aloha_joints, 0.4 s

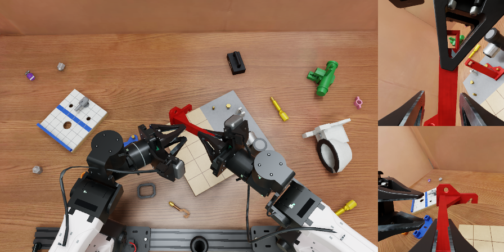R joints 45 48 31 8 -3 20, 235 -2 282, 66 73 -17, 65 -67 -35, 10. L joints -19 47 36 -4 38 70, 234 51 285, 50 -84 -21, -51 -9 -86, 36. Camera 25 33 888, 36 0 -93, 0 -100 0
[-0.336, 0.814, 0.628, -0.075, 0.655, 1.227, 0.39, 0.781, 0.844, 0.546, 0.132, -0.051, 0.357, 0.11]

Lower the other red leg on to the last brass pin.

[-0.310, 0.799, 0.625, -0.109, 0.699, 1.242, 0.40, 0.779, 0.848, 0.543, 0.140, -0.056, 0.357, 0.00]
